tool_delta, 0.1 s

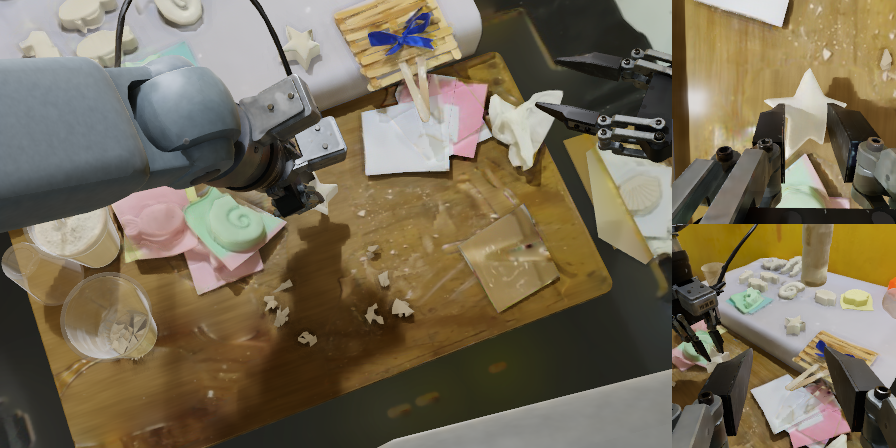R 204 662 337, -84 34 42, 44 0 90, 49. L -23 853 300, 35 93 14, 37 0 -93, 25. Camera 920, 0 96 29, 100 0 0

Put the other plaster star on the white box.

R500500500500500500501 L512465497500500502485
